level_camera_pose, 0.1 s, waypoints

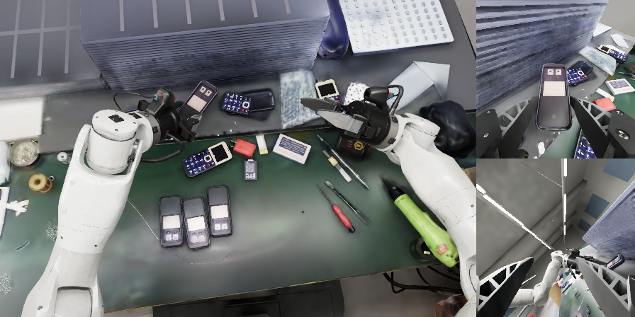R 142 650 310, -90 -41 12, -23 71 67, 73. L -116 804 380, 47 68 57, 81 -8 -58, 53. Camera 870, 0 95 31, 100 0 0
R535662328410459512477571567073 L471701345547568557581492442053

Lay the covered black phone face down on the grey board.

R536662328409459511476570567074 L468707346540574554581499442040
